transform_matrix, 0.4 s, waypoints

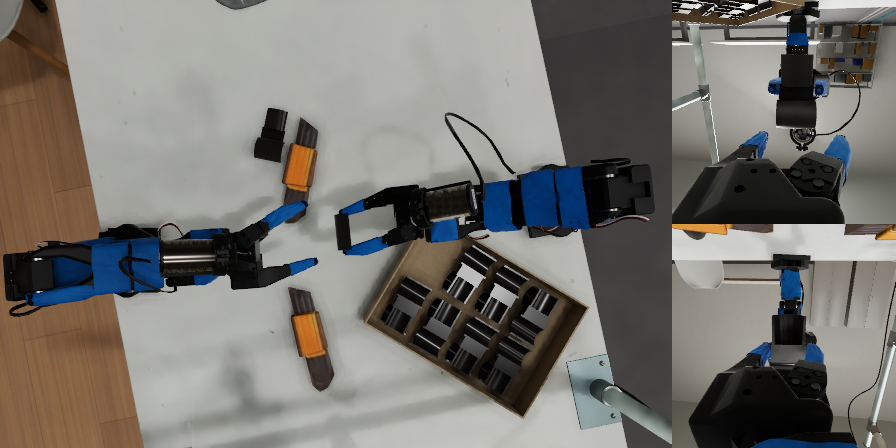R 4 -11 146, 4 99 -11, -100 4 -2, 39. L -10 43 181, -7 -100 0, 100 -7 0, 57. Camera 1 4 710, 2 0 -100, -14 -99 -1
right matrix: 0.015 -0.999 0.041 0.004 -0.113 0.039 0.993 -0.011 -0.993 -0.019 -0.112 0.146; gripper: 0.039
left matrix: 0.002 0.998 -0.066 -0.010 0.001 -0.066 -0.998 0.043 -1.000 0.002 -0.001 0.181; gripper: 0.057

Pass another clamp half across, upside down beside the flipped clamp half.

right matrix: 0.011 -0.999 0.043 0.005 -0.101 0.041 0.994 -0.010 -0.995 -0.015 -0.101 0.149; gripper: 0.018
left matrix: 0.022 0.998 -0.066 -0.010 0.022 -0.067 -0.998 0.014 -1.000 0.020 -0.023 0.177; gripper: 0.058
